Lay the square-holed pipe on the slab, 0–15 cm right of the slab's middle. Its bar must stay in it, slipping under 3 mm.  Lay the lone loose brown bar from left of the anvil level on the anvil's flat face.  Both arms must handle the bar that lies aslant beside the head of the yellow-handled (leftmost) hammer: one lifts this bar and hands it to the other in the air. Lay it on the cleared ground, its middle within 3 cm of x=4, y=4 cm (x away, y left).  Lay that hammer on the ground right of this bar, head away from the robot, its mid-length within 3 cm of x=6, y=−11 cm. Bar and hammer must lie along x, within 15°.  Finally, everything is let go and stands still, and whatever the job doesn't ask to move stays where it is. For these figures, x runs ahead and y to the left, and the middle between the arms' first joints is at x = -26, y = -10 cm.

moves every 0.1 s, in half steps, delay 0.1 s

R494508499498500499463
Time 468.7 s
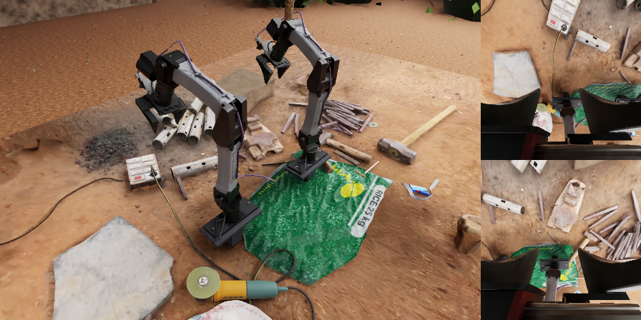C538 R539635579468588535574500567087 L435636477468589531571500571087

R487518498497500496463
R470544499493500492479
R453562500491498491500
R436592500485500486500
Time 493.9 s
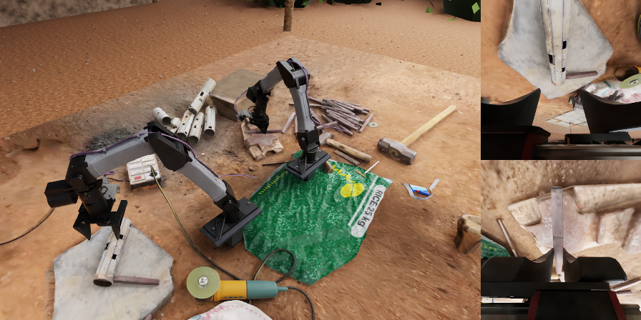C538 R533716593488599497493502600019 L393694404501600508600499500086

R501490503 L489478510497502507500
R501490503 L489478510497502505500
R501490503 L489478510497502505500
R501496503 L489478510497502507500
R502502501 L489478510497502507500
R502518501 L489478510497502505500
R502532501 L490478511
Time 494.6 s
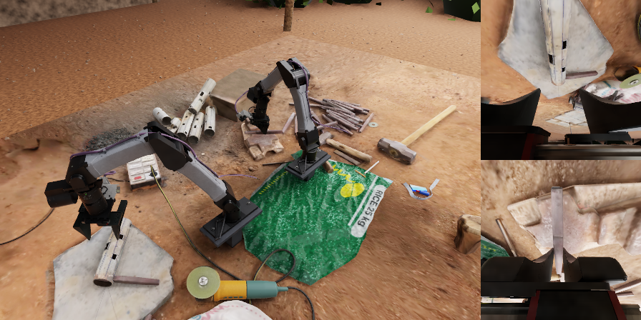C538 R534717593486599498493501600019 L393694404501600508600499500086

R504538497 L489478510497502505500
R505542494 L489478510497502507500
R505534494 L489478510497502507500
R504524497 L489478510497502505500
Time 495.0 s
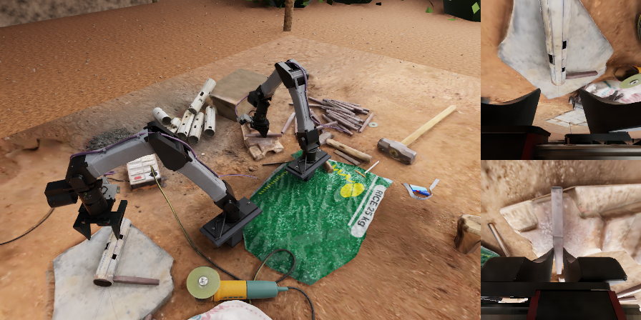C538 R534724593486599498493501600019 L393694404501600508600499500086

R503510499 L490478511497502505500
R503504499 L489478510497502505500
R503500499497498501529 L489478510497502505500
R503498499499498502529 L489478510497502505500
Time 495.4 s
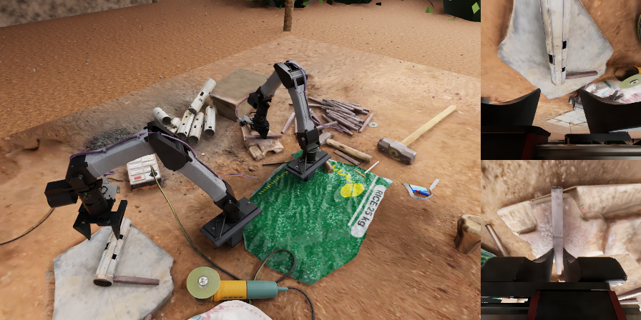C538 R534724593486599498493501600022 L393694404501600508600499500086

R502492501499500502524 L489478510497502505500
R501486498 L489478510497502507500
R501476498 L489482508497500505500
R499466502 L493486505
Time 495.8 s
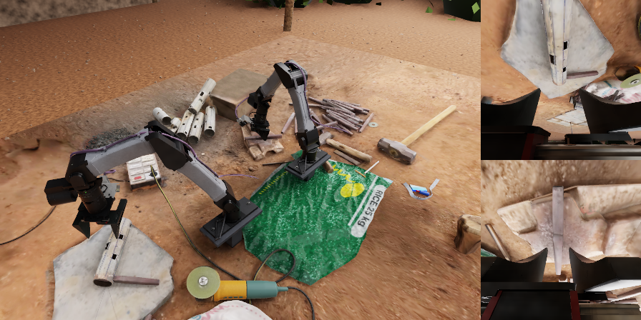C538 R534724592487599497492502600047 L392693405500600508600500499086

R496438509 L495490502
R490410515506500505500 L497492501
R486374524511500505500 L497492501
R484354528513498506500 L496492503
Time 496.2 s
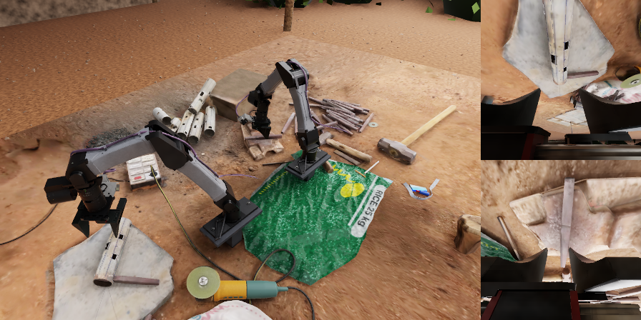C538 R536715590490599492493507599047 L392692405500600508600500499086

R515354534513498504500 L496492503
R548362539513498500500 L497492501
R596402546512496497500 L496492503
R625436553512494497500 L497492501
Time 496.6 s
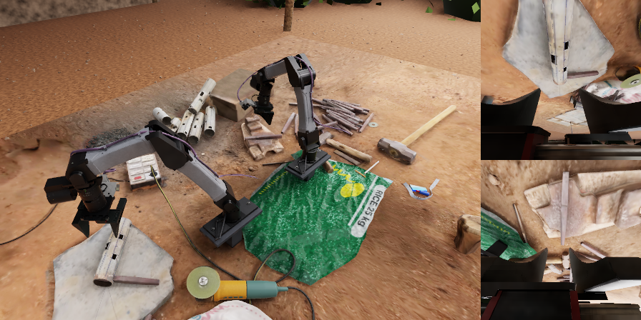C538 R542696593490599494494505600047 L392692405500600508600500499086

R642460551511492496500 L497492501
R647468546510488494500 L496492503
R645468541510486494500 L497492501
R646468539508484493500 L497492501
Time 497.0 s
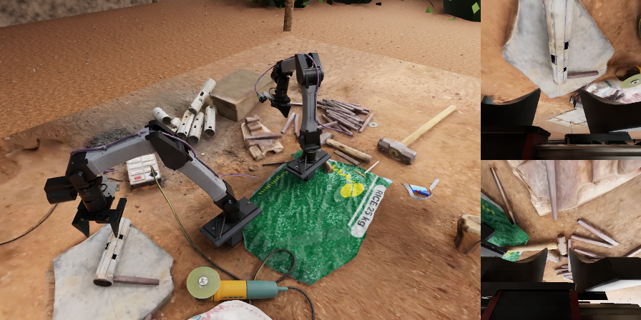C538 R567693600492600495496505600047 L392692405500600508600500499086

R646466542508484493500 L496492503
R646466548510482494500 L496492503
R647474546506482492500 L497492501
R648484542502482492500 L497492501
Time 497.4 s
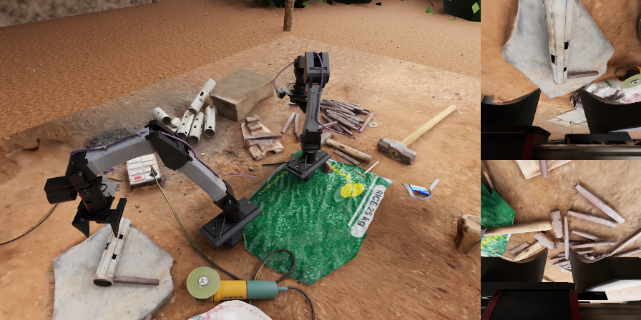C538 R592688606494600499495500600047 L392692405500600508600500499086

R646498539500484491500 L497492501
R644502538501484489500 L496492503
R614534530500486491500 L496492503
R584564523496486494500 L496492503
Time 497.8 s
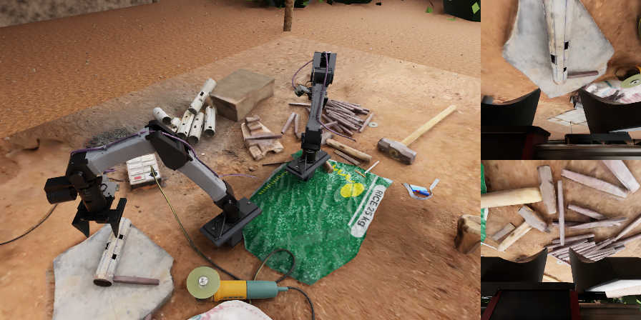C538 R615689611497600500493500600047 L392692405500600507600500499086

R545586513495488496500 L497492501
R521594503496490498500 L497492501
R505576489494494499500 L497492501
R502560483491496500500 L497494501
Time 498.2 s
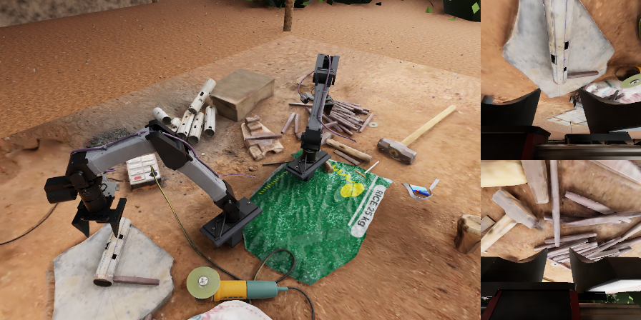C538 R620701615499600501488499599047 L392692405500600507600500499086

R502538486493498501500 L497494501
R503526488493498501500 L497494501
R503520488494500499500 L497494501
R503518488494500499500 L497494501
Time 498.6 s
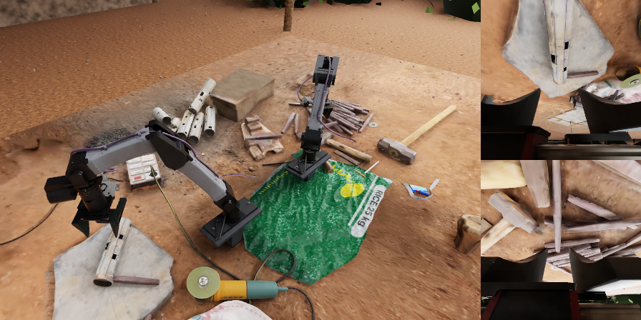C538 R620704614499600501488499599047 L392692405500600507600501500086

R503516488494500499500 L497494501
R503518488494500499500 L497496501
R503516488
R503518488
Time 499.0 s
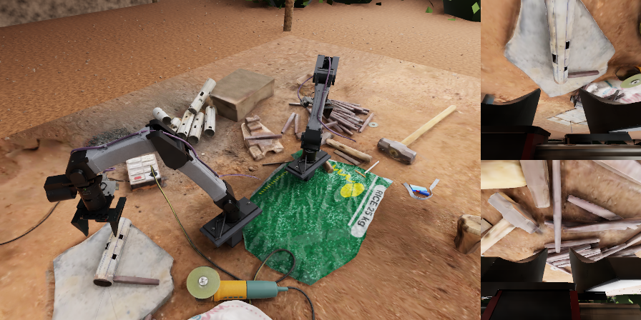C538 R620704614499600501488499599047 L392691406499600507600501500086

R503518488
R503516488
R503518488
R503518488
R503516488
R503518488
R503518488
R503518488
R503516488
R503516488
R503516490
R503514490
R503514490
R502512492
R503512493
R503512493
R503512493
R503512493
R503510493
R503510493
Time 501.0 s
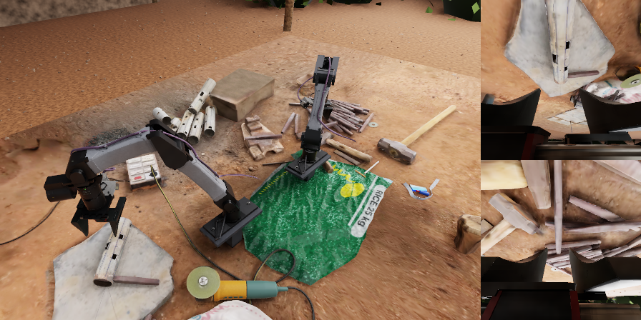C538 R620705614498600499488500599047 L392691406499600507600501500086

R503508495
R503508495
R503516495
R505522494
R508544493
R511560490496502500500
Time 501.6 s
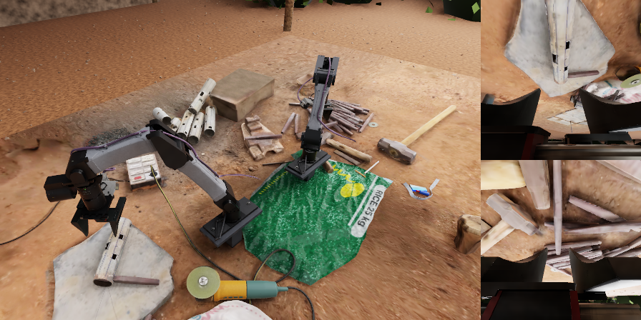C538 R620707615499600500488499599047 L392691406499600507600501500086

R510566489
R506564487495502502500
R504556491
R503554490
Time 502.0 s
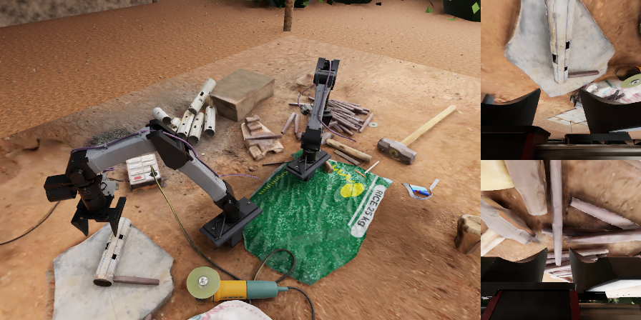C538 R622717614499600500489500599047 L392691406499600507600501500086

R501546489
R497540488
R494530488494498504500
R495518491
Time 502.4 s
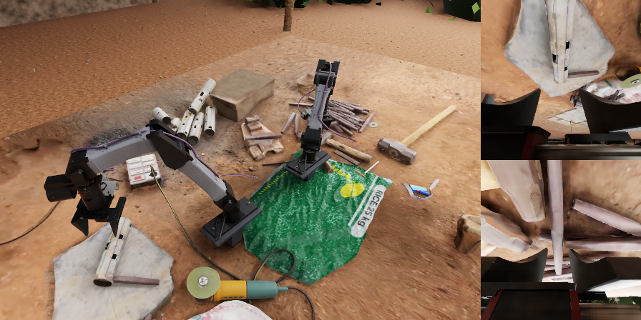C538 R623723614500600499489501599047 L392691406499600507600501500086

R496510494497500501460
R496508494499500502460
R496508494499500502471
R495508491497500501483
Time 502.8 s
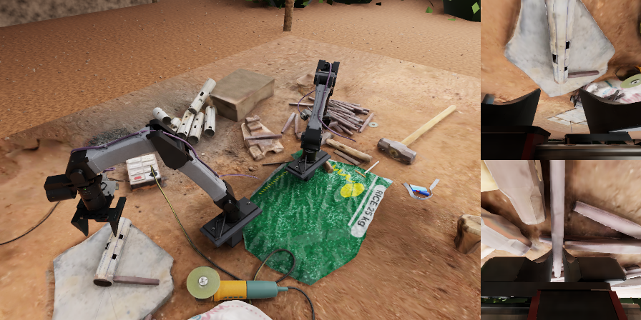C538 R622723614499600499489501599018 L392691406499600507600501500086

R495508491497500501483
R495508491497500501483
R497508492
R495508491
R498500499497502501490
R500494504497506501490
R505478513497508501490
R506462525499512502490
R508432530503510499490
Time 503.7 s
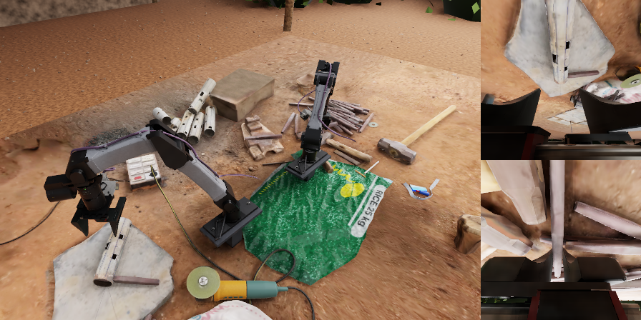C538 R622723612498600494491506599018 L392691406499600507600501500086

R510400540511508496490
R501372545510510498490
R493352543509512500490
R470338539510520503490
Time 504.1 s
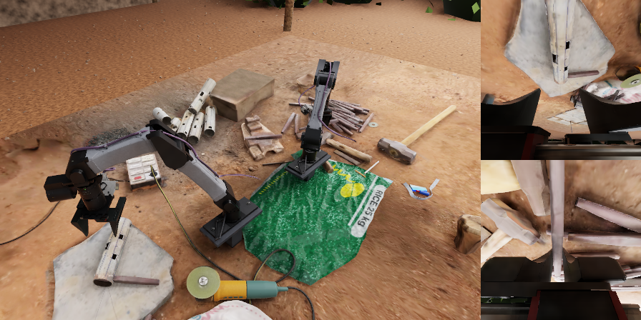C538 R622712612495599487495513599018 L392691406499600507600501500086

R442336532509524504490
R397370506506526510490 L506500510501500498474
R369400490506528510490 L512498517502498496474
R351420468503530512490 L528494542503492493485
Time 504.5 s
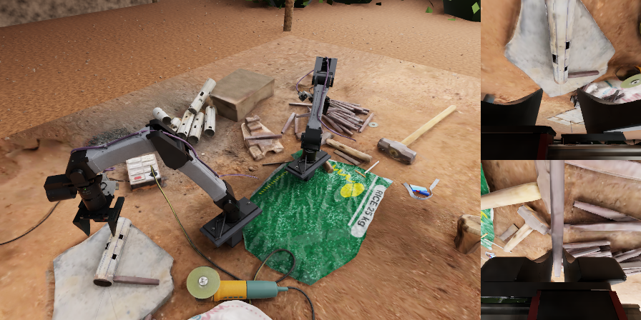C538 R611697613491598483504518598018 L392691406499600507600501499061

R344428447499532515490 L543488563503488488500
R344434441499534515490 L564484593507482481500
R346436437497536516490 L578484611508476475500
R345438434496536518490 L587488624509470473500
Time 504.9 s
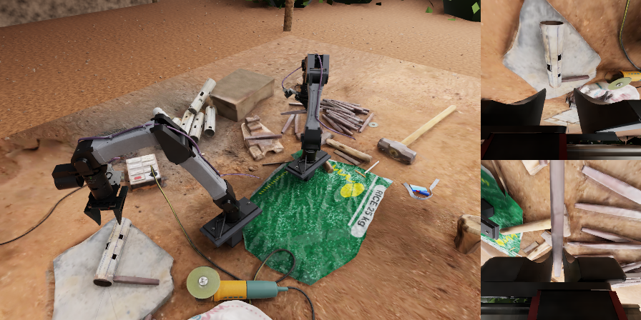C538 R588693604484596477514525596018 L399688419507599508600493503061

R344442432495536520490 L590488632511466472500
R345446426492538521490 L593488634512464470500
R345448421492538521490 L595486634512462470500
R347452417493538523490 L594486636513462468500
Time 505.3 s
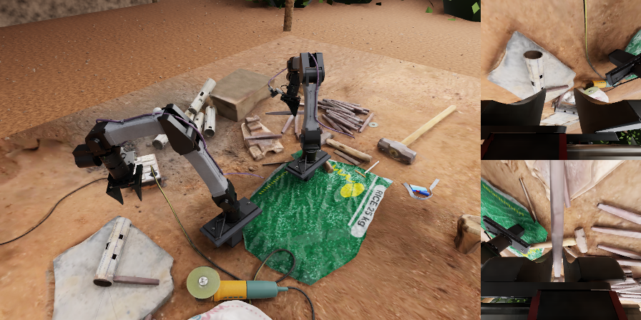C538 R567690592477593473525533591018 L412684441519597512597479514061

R349454412491538522490 L596486637511460468500
R352458402488538525490 L596484637512460466500
R353460399487538527490 L599484636512460466500
R358462390485540526490 L599482636513460464500
